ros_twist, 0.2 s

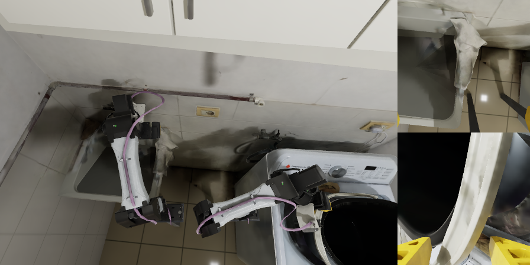R -22 -404 276, -36 -73 -58, -4 63 -77, 44. L 274 223 305, 44 0 -90, 1 -100 1, 94. Camera -96 20 988, 47 -2 -88, -2 -100 2

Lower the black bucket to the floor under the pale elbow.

right_twist: {linear: {x: -0.023, y: -0.032, z: 0.128}, angular: {x: -0.16, y: -0.21, z: -0.39}}
right_gripper: {position: 0.043}
left_twist: {linear: {x: 0.000, y: 0.000, z: 0.000}, angular: {x: 0.00, y: 0.00, z: 0.00}}
left_gripper: {position: 0.094}
